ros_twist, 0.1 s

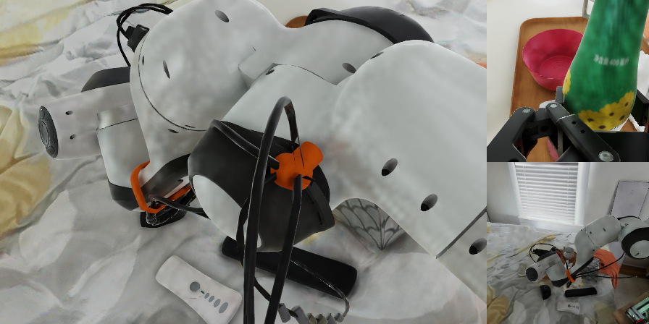R 586 458 79, 65 -54 -53, -64 -76 -1, 64. Camera -122 205 862, 57 23 -79, 13 -97 -18

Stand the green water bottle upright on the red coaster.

twist: {linear: {x: 0.000, y: 0.000, z: 0.006}, angular: {x: 0.00, y: 0.00, z: 0.00}}
gripper: {position: 0.025}
